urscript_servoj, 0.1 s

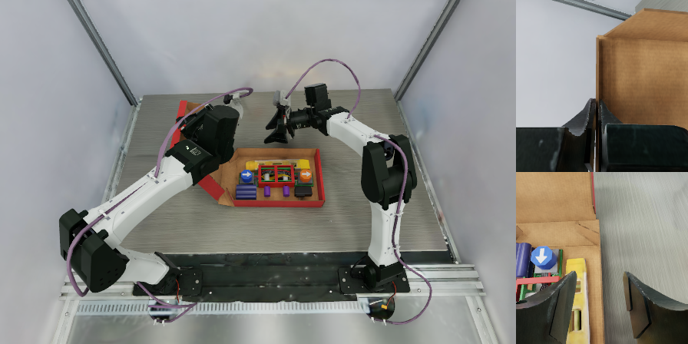R joints 18 122 95 -13 -62 -36, 449 -5 148, 6 95 -30, 100 -7 -1, 48. L joints -40 81 73 -19 -65 44, 362 226 314, 86 47 -22, -1 -41 -91, 2. Camera -112 24 853, 50 1 -87, -1 -100 -2
servoj([0.3190, 2.1237, 1.6587, -0.2288, -1.0756, -0.6301]) # right
rq_move(122) # right
servoj([-0.6945, 1.4201, 1.2678, -0.3359, -1.1307, 0.7668]) # left
rq_move(248) # left

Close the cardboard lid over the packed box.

rq_move(125) # right
servoj([-0.7528, 1.4960, 1.3421, -0.3269, -1.2366, 0.8597]) # left
rq_move(255) # left
